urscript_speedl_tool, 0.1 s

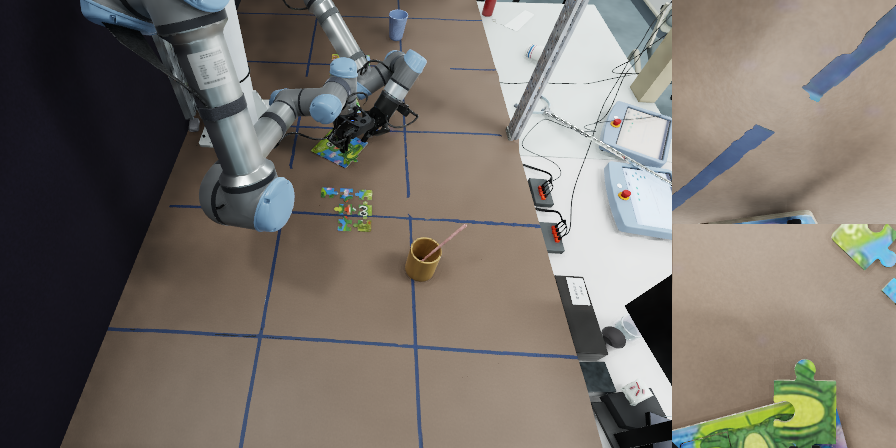R 23 952 973, 0 100 0, -76 0 -65, 12. L 99 986 1053, -51 76 -40, 61 0 -79, 0. Camera 1004, 0 82 57, 100 0 0

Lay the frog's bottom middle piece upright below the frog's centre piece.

speedl(in_tool([0.126, 0.149, 0.051, 0.00, 0.00, 0.79]), a=5) # right
rq_move(255) # right
speedl(in_tool([0.000, 0.000, 0.000, 0.00, 0.00, 0.00]), a=5) # left
rq_move(255) # left
